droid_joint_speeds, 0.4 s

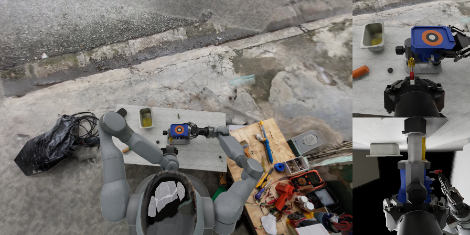R joints -13 54 -45 56 -100 -33 81, 460 -16 404, -9 98 19, -100 -9 0, 81. L joints -39 -72 94 -130 -146 -39 -76, 355 40 357, 52 5 -85, 10 -100 0, 10. Camera 61 -6 1553, 39 2 -92, 8 -100 1

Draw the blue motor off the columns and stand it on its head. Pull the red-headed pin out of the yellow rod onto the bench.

[0.00, 0.00, 0.00, 0.00, 0.00, 0.00, 0.00, 0.59, 0.00, 0.08, 0.07, -0.04, 0.06, 0.11, 0.11, 1.00]
